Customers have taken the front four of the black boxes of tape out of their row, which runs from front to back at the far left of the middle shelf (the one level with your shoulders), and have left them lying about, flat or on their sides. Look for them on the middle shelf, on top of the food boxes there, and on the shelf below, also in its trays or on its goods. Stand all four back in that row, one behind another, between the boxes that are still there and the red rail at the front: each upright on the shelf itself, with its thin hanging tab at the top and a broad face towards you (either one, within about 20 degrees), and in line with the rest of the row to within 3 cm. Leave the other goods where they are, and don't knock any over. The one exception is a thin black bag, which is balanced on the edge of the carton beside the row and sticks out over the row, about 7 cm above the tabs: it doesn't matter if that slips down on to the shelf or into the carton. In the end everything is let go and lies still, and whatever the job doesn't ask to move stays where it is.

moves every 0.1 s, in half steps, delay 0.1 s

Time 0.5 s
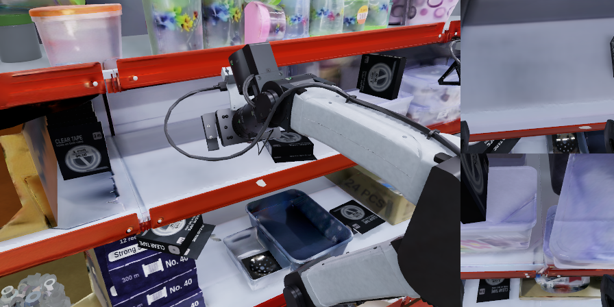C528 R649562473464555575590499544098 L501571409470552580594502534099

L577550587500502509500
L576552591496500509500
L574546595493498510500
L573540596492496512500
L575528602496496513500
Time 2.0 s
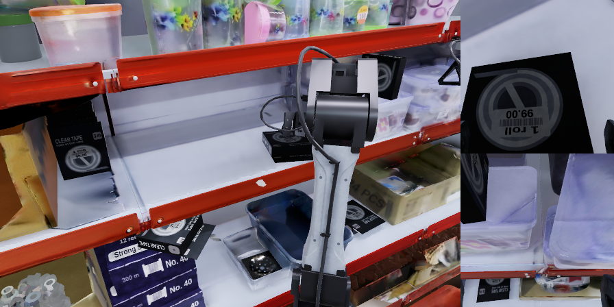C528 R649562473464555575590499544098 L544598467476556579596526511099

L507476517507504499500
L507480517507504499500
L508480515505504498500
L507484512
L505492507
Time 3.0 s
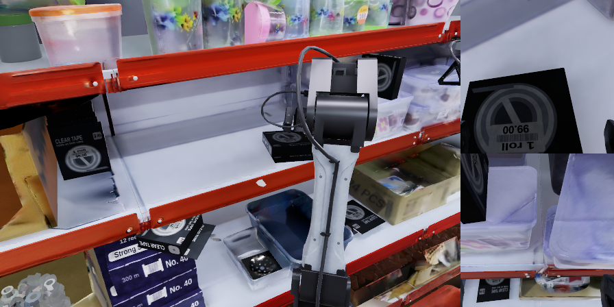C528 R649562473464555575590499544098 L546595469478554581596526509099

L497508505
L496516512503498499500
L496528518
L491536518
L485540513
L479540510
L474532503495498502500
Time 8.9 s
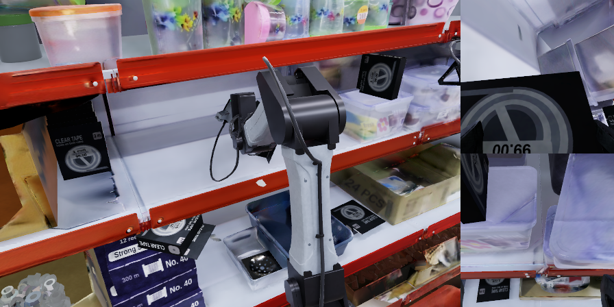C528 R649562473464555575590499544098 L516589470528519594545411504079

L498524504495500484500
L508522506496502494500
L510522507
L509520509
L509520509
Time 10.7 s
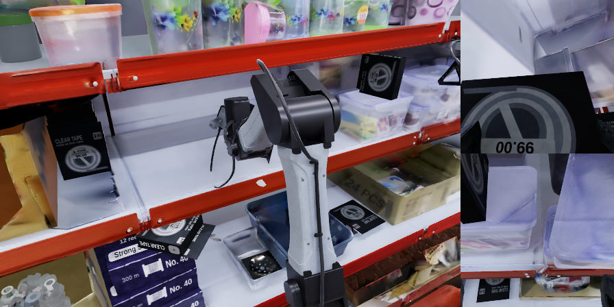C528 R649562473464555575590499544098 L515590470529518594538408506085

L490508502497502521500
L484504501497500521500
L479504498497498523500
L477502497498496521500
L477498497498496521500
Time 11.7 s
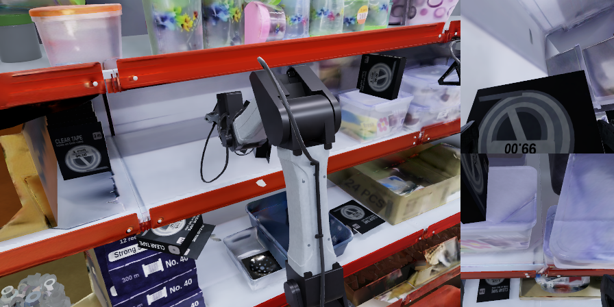C528 R649562473464555575590499544098 L511590469528526592548413509085

L495458502505498512500
L493450501508500511500
L491442500508500511500
L487436494510500512500
L485430490513502513500
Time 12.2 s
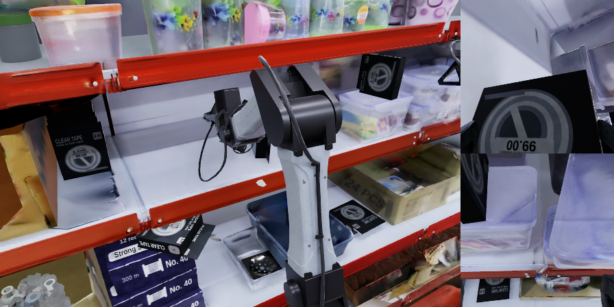C528 R649562473464555575590499544098 L509590468527530592547413514085

L478424485516502512500
L476418481518504513500
L487420485518504513500
L501420494518506513500
L510420498519508512500
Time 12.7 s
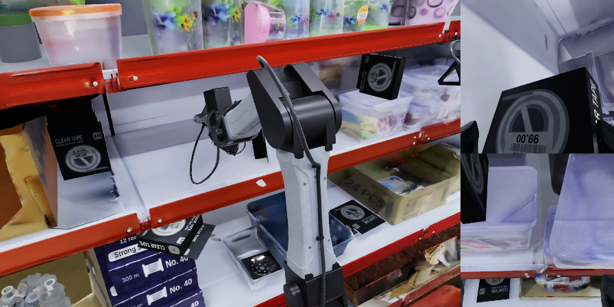C528 R649562473464555575590499544098 L503590465525532591547414518085

L512420499521508512500
L511420501521506512500
L509420500521506512500
L506424501519504512500
L505434503516504508500
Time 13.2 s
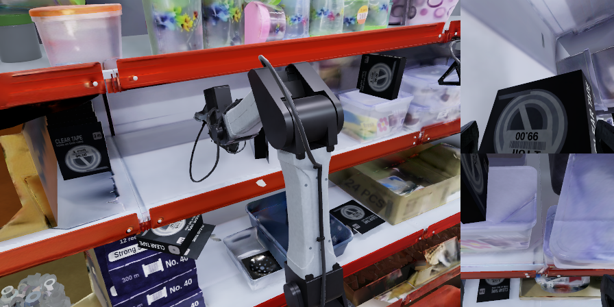C528 R649562473464555575590499544098 L504586464526530592550414514085

L504452506513502506500
L502476505505500503500
L503492504
L503496504
hold
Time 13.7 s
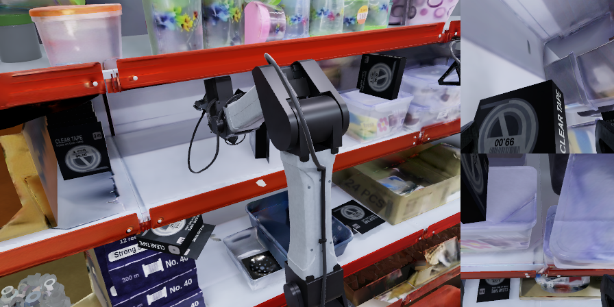C528 R649562473464555575590499544098 L504580465526526593552415509085

hold
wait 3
R479500501504504502492 L487494498508502511506
R460502500507510504492 L478488496518504522505
R431508495511512505500 L471490490524506537500
R421512488512516508500 L462504481523506543500
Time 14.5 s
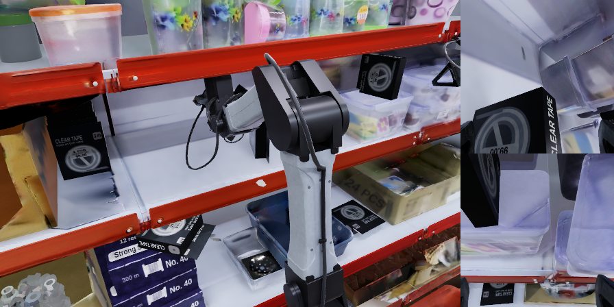C528 R640563473460553575588498548091 L502575466524519595561420500090

R409514482514518512500 L462522472518506549500
R405516480514522512500 L467536468516506553500
R400518477514524512500 L473538464516506557500
R400518477516526512500 L474534463517506560500
R397526478515526510500 L475532461515506561500
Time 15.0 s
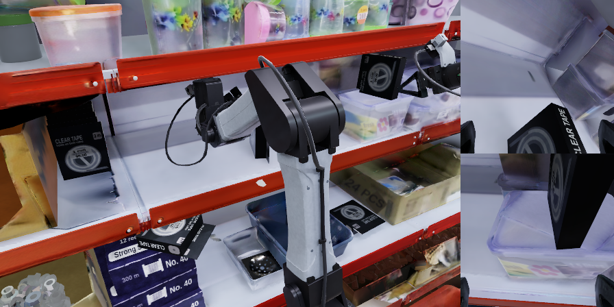C528 R612565465453540579586499552091 L494574462520510597584447488090

R396528475514526507500 L477526460516506562500
R395524473516526508500 L481522457516504562500
R392516471518524509500 L484522456516504562500
R390506470520522510500 L484524456515504561500
R384492469521522512500 L483524458515502561500
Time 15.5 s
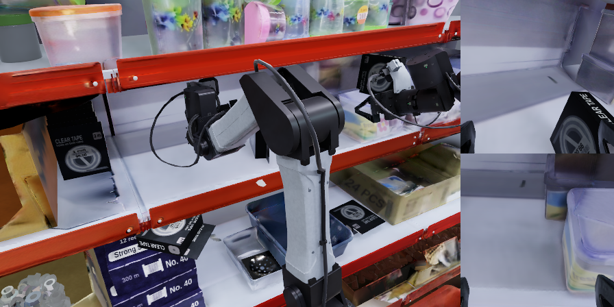C528 R583576456456533584588495548091 L488573456518503598598487483090

R381486470522520513500 L486526457515502561500
R377488468521518512500 L486526457515502561500
R376494470522518511500 L486526455513502560500
R375496469522516511500 L488526456513500560500
R376502470523516507500 L491524455513500560500
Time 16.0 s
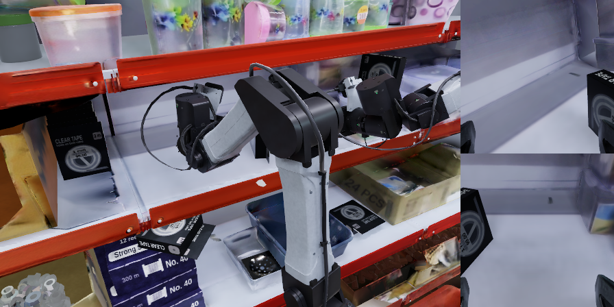C528 R553579449459518589591498542091 L483572449517497599595529485090

R376506470522516504500 L493524456513500560500
R383510475522518500500 L492526458512500557500
R390514479521518499500 L494528462512500553500
R409516486517516497500 L495532464507500544500
R420518490515516496500 L494538468503500535500
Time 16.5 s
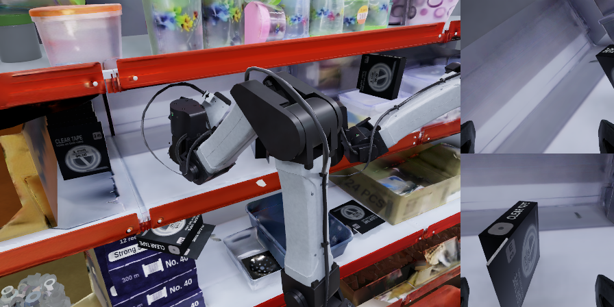C528 R526584445465504593594500535091 L481570443517490598576564493090

R453508492511512496500 L496538476497500519500
R481502493505508494500 L502536483496500509500
R499492493503506495500 L505536489493502501500
R500486491 L504534488495502497500
R500488491 L503532490494502495500
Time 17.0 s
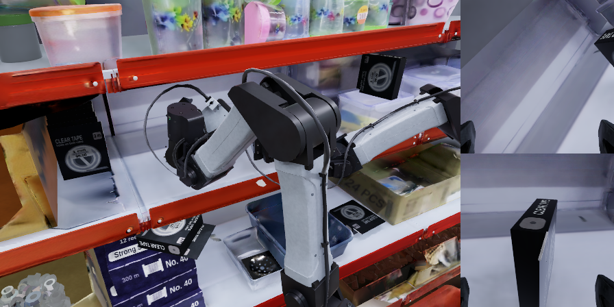C528 R520586445469501595595497531091 L480570441518490598569573495090

R498492490 L503534490494500495500
R497496492 L502528492494500495500
R498502495 L500518496
R498508499 L499510497
R500508500 L498506499
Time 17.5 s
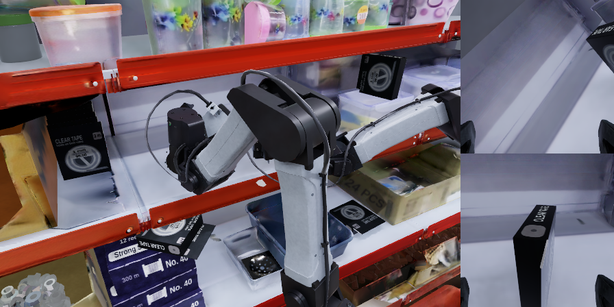C528 R520584444470501595595497530091 L480574440518492598570571493090

R500504500 L498506499
L499504502
L499504502
L499504502
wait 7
R496502507
R493504514
R488506525500498500500
R485506535
R481506542
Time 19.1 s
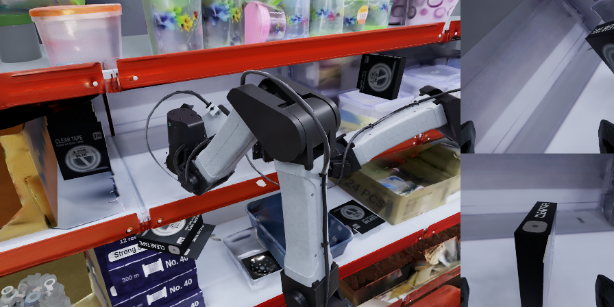C528 R519585444469501595595496531091 L480574439518492598570571493090

R482504554
R483500561
R482500558
R482498558
R483500556
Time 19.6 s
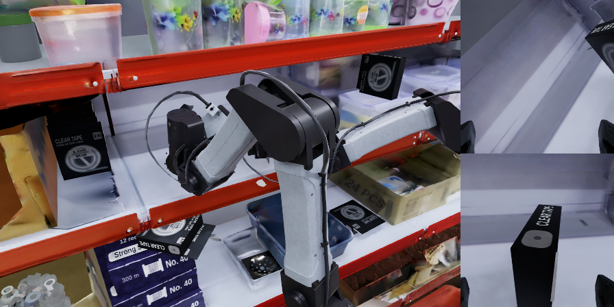C528 R517585453470501595595496530091 L480574440518492598570571493090

R488500543
R492500530
R494500517
R494500513
R496500513
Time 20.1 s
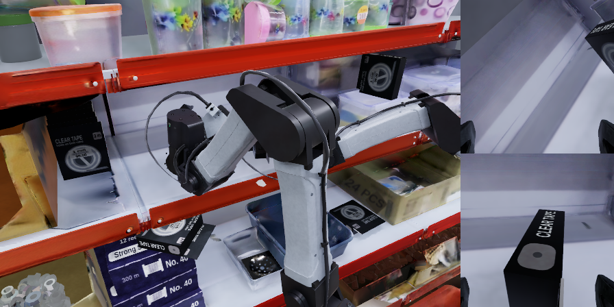C528 R515585456469501595595497531091 L480574440518492598570571493090

R497502514
R500502513
R501500507
hold
hold
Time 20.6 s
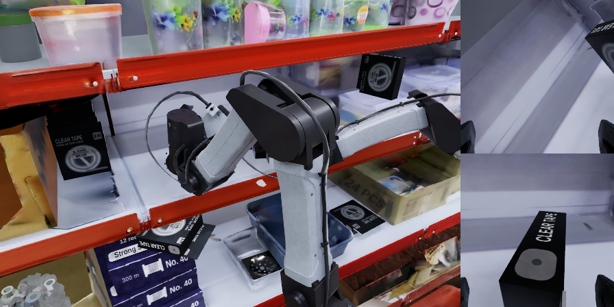C528 R515586458469501595595497531091 L480574440518492598570571493090

hold
R501500498500500500460
R501500498500500500460
R502500501500500500460
R502500501500500500470
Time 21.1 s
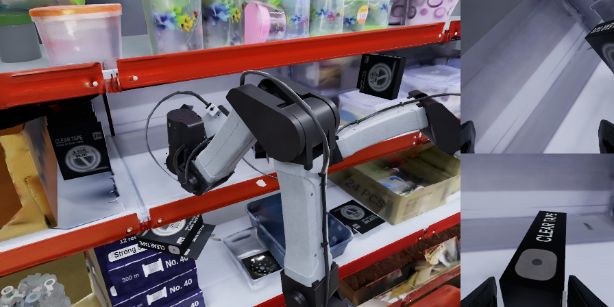C528 R515586458469501595595497531039 L480574440518492598570571493090

R502500501500500500482
R504500502500500500491
R504492502500500500492
R504486502500500500493
R504468502
R504448502
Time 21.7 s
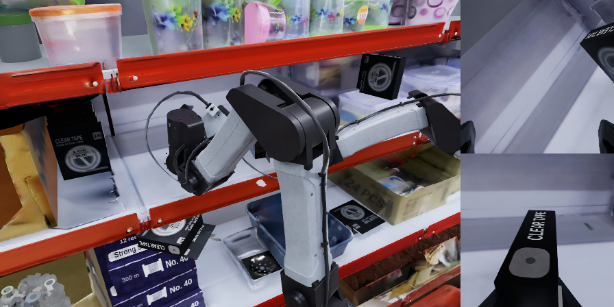C528 R515586458468502595595495532029 L480574440518492598570571493090

R504448500
R506452501501502507490
R506452501501502512490
R506454501501502512490
R508456502502502510490
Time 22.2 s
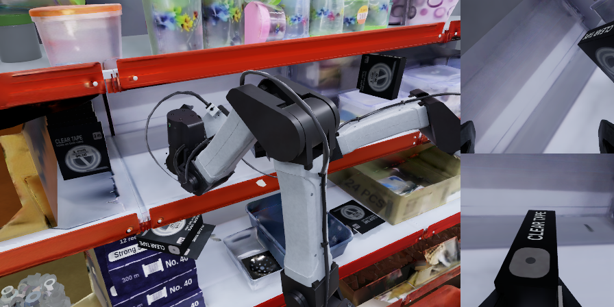C528 R514584458468503595594493532029 L480574440518492598570571493090

R508458502500502509490
R506460501500502509490
R508462502500502509490
R509470500501502507490
R509476500
